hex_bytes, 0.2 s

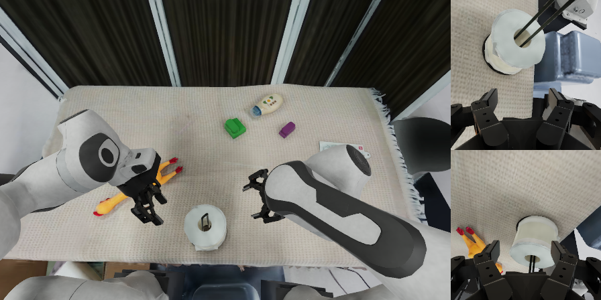R 79 688 178, -53 85 -3, 30 16 -94, 68. L -179 689 153, 41 81 -41, 6 -47 -88, 68. Camera 858, 1 89 45, 100 -1 0

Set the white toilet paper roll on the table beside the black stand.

7CA80989F8067A17B73337E880E8867AD84D7E5333
